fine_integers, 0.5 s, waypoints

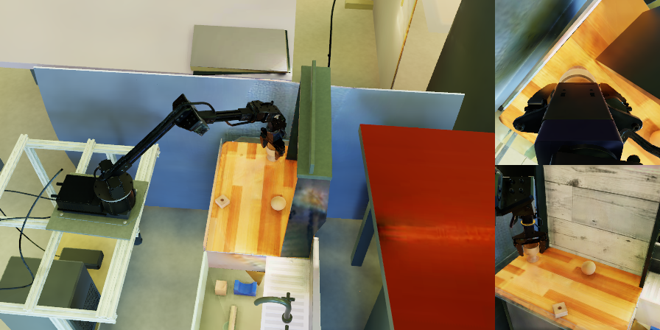R 389 272 133, 2 3 -100, 72 -70 -1, 55. Camera 432 -733 1310, -7 62 -78, 99 12 0
38884,27217,13343,-28723,-12136,-493,5531

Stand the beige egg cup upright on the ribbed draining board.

39442,27710,13106,-28841,-12136,-398,5586
